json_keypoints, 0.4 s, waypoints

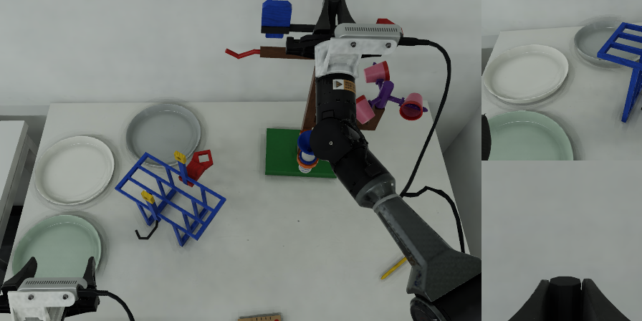R 523 -139 452, 97 -5 25, -5 -100 -1, 16. L 191 301 208, 93 4 -36, 2 -100 -6, 88. Camera -12 5 912, 50 0 -87, 0 -100 0
{"right": {"points": [406.8, -133.4, 422.2, 523.6, -121.1, 452.5, 521.9, -156.8, 452.3]}, "left": {"points": [78.9, 296.4, 250.7, 191.7, 247.1, 204.2, 190.0, 354.9, 211.1]}}

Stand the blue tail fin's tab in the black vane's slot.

{"right": {"points": [409.8, -132.6, 405.3, 526.1, -129.8, 436.6, 524.7, -150.6, 436.6]}, "left": {"points": [78.9, 296.7, 250.6, 191.7, 247.2, 204.0, 190.0, 355.4, 211.0]}}
